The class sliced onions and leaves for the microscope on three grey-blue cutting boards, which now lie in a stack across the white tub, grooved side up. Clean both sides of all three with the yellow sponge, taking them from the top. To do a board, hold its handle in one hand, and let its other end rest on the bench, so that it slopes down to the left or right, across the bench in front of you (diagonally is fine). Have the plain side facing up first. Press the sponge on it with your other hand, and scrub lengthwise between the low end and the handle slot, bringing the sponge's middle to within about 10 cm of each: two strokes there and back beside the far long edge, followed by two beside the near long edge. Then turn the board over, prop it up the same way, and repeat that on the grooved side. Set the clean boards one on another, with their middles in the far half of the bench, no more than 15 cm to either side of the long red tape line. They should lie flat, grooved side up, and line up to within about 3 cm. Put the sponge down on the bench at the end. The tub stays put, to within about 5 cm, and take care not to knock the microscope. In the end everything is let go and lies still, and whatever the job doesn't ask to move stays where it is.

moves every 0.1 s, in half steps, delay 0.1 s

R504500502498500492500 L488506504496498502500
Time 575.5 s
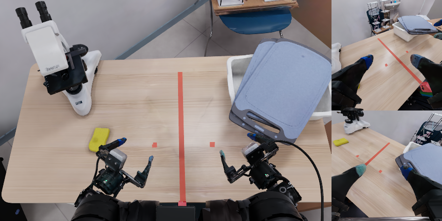C567 R538703309454541578582488555093e566662216 L466695305552531579583500445093e432662211

R506500506498500486500 L478512506492496502500
R514496512496502474495 L456522513484490506500
R520496514494502464495 L442528517480488508500
R520490520496502462493 L432530521480488510500
R520490520496502462500 L430532523478486510500
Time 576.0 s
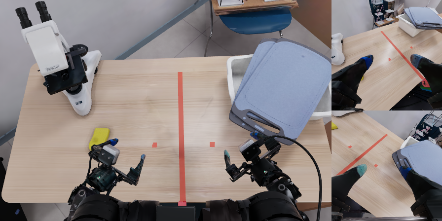C567 R543705310467557575578472555087e568662217 L456701307545545577587496452093e430662214

R518492520496500460494 L432532523478486510500
R514494518494500460500 L432530523480486510500e470498530
R512498516494500462495 L432534521478486510500e472498534
R510502516494500464500 L436540519478486510500
R510508516494500462494 L440544521478486510500
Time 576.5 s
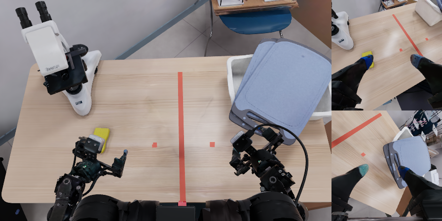C567 R550706313492571570565451557079e570665224 L440710312531563571593496463093e424663221

R510510516494500462500 L442548519478486510500
R508512514494500462494 L444550519478486508500
R510512512494500464500 L446548517478486508500
R502510508494500480500 L464528512486492504500
R500510508494500482500 L470524512488494504500
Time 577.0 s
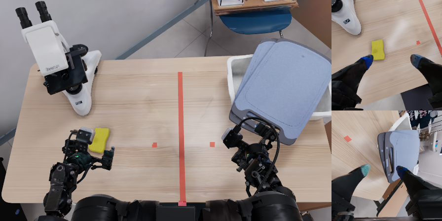C567 R555708315514573567549436559071e570669231 L428720315520576562596497473093e422665229

R504508508496500478500 L470528510486492504500
R502510508496500480500 L470528510488492504500
R500508504496500486500 L476518510492494504500
R498506504498500488494 L480516506492496504500
R498504504498500490494 L482514506492496504500
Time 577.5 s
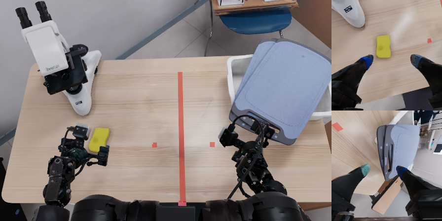C567 R557709317527572563540431561070e568672235 L422726317515582556598497478093e421667234

R498506504498498492500 L484512504494496504500
R500504504498498494500 L486510504496496502500
R498504502498500494500 L486510504494496502500
R498502504498500492500 L486510504494496502500
R496504504498498492500 L488510506
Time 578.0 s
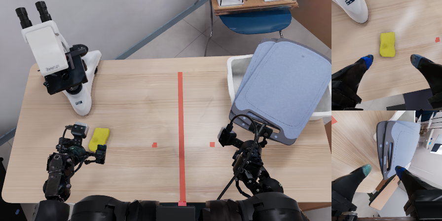C567 R558710317533571562535430562066e567673237 L418729317511585552598499481093e421668237

R498502502 L492508502496498502500
R496500500 L498504500
R496500500
R496500502
R496500502
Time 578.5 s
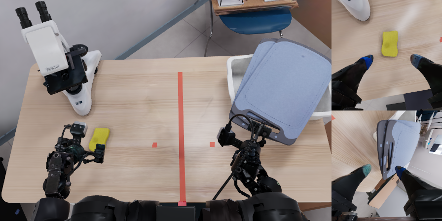C567 R558710317535571561533429563066e567674238 L417730317509586550598499483093e421668239

hold
hold
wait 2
R514522514 L500510508
R530542528 L500522514
R544552533 L502542526
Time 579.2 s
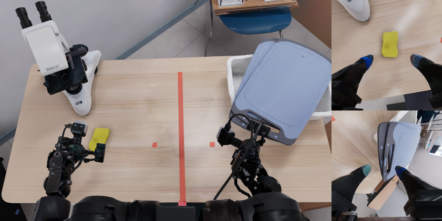C567 R559713319533571562532430564066e567674239 L416731319509586550598500483093e422669240

R548550535 L504556534
R538534526 L506558536
R528520516 L504554534
R514526510 L504542526
R510540506 L504532518
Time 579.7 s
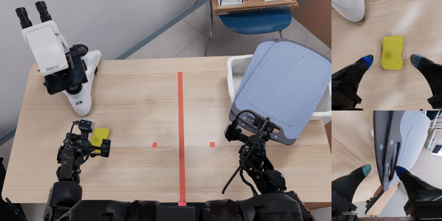C567 R566723325534571561532430564066e567674243 L417744326509586550598500483093e427674251

R504534500 L502520510500498498489
R500520498 L502512506500500498489
R494514486 L502506502500500500460
R488514476 L502502500500500500460
R480512466 L502502500500500500460
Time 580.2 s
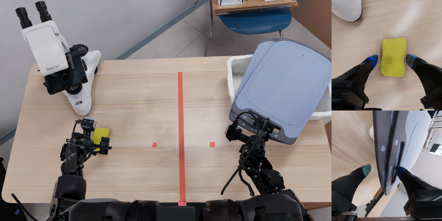C567 R567726327535569563532427561066e566675244 L418747328509586550599499483061e429675256

R471512456496498504500 L502502500500500500460
R467512454 L502502498500500500460
R467514454494498502500 L502500500500500498460
R457520444494498504500 L500500500500500498460
R451524433494500504500
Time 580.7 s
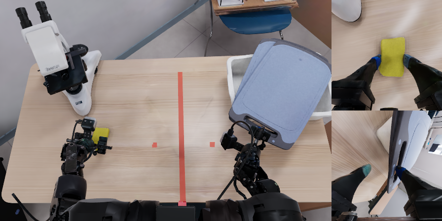C567 R562726319537567564531426560066e565675237 L418747328509586550599499483052e429675255

R443528421492498506500 L500484500
R443526421490498506500 L500466500
R443524417490498506500 L498450500
R445522421490498506500 L492446500
R461520440490498504500 L496464500
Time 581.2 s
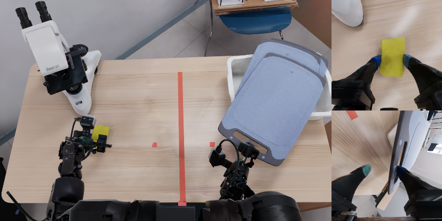C567 R551727305536567565531426559066e562674230 L419740328510586550598498483052e427674253

R478500462490498504500 L498482500
R488480476492500504500 L496496496
R492476482494500502500 L494496498
R498474494 L494498498
R502478498 L496498498
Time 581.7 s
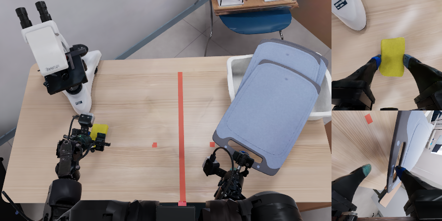C567 R548725299534571562532429563066e561673226 L419738329510586550598498482052e426673251

R504480500 L496498498
R506482500 L496498500
R506482502 L496498500
R506482502
R506484500
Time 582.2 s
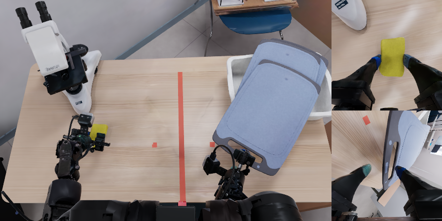C567 R547721300534571562532430564066e562672226 L419737328510586550598498482052e426673251

R506488500
R504494498
R506496498
R506498498
R506498498
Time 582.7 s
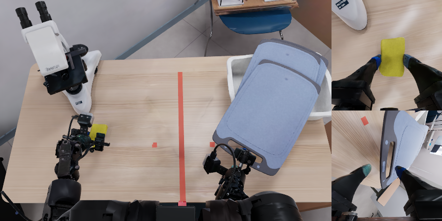C567 R548719300534571562532430563066e562672226 L419737328510586550598499483052e426673251

R504500498
R504500498
R504500500
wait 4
R502500504506500498500 L492498490
R506500510512500496500 L484496480502500500490
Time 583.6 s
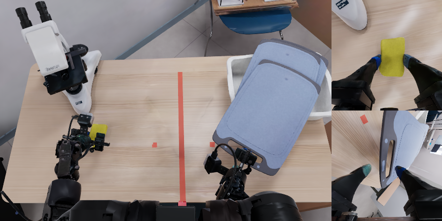C567 R548719300535570562532429563066e563672226 L418737328510586550598498483052e426673250

R510504516520498490490 L466494462
R512508520524498486490 L459492450504500500490
R512510522528498486488 L449490445
R512508526530498486493 L451490443
R510508526528498486490 L451490445502500500490
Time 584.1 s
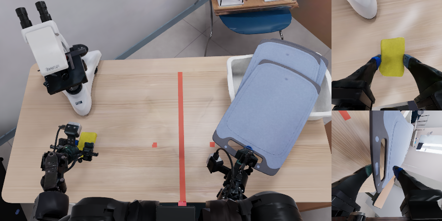C567 R552718305541552575523415547052e562672226 L409735318510585552599499484052e421669242

R510508528528498486493 L451490445504500500490
R510506528530498486489 L451490441
R510506528530498484493 L447492439502498500490e474454472
R508508524526498486476 L447490441e474452476
R506508522522498490479 L449494437498500502490
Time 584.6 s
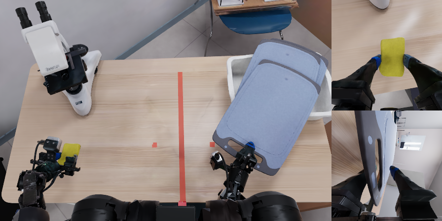C567 R556718312546525585510403523033e559676230 L396731306510582556599499484051e416661235

R502506514512498494471 L459498442
R498502508506498498482 L461496452500498500490
R494502502502498500492 L476496472
R492502502500498502492 L488500484e486476506
R494480502502500502492 L498500496e486476510
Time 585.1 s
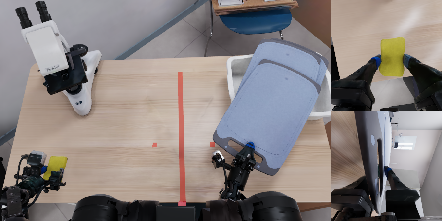C567 R558718314546516588505401515008e557677232 L388729296509582557599499485051e413655232

R494458502506500500492 L500504492
R494434502510500500492 L502506494
R498418502514500500493 L502504494
R500420504514500500493 L502504496
R498422504514498498494e530484498 Le492486508
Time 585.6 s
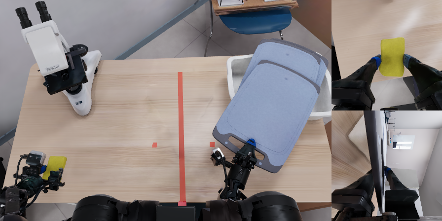C567 R557709313546514587506401513007e560675229 L388729296510582556599499485051e412652233

R498410506518496496494e534482502 Le490484510
R494412510520494496494
R476428506518482498493
R464438502516472498492
R448450501514462498492
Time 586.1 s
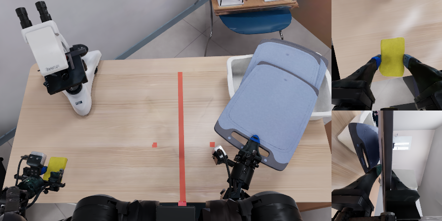C567 R555697312542511590506401510009e566671228 L388730295510582556599499484051e411650234

R438458499512456500492
R438462497512454500492e544468513 Le492486510
R440464495510454500492e542468518 Le492486510
R440466495510454502492
R438464495512454504492
